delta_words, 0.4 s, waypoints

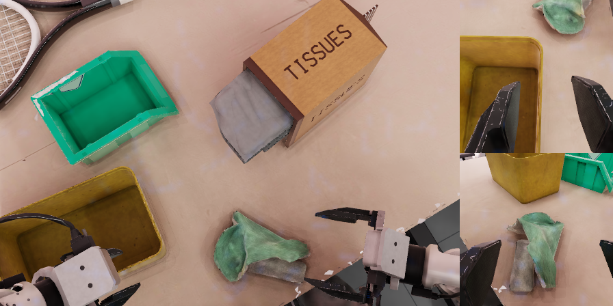R 116 753 66, -94 27 20, 21 0 98, 82. L -129 714 34, 62 70 35, 46 3 -89, 41. Camera 840, 0 97 25, 100 0 0

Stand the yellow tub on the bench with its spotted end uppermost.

R left 7 down 18 away 3 tipnear 2 ccw 2 tipright 7 L right 19 down 45 away 15 tipaway 2 cw 4 tipright 2 close 1
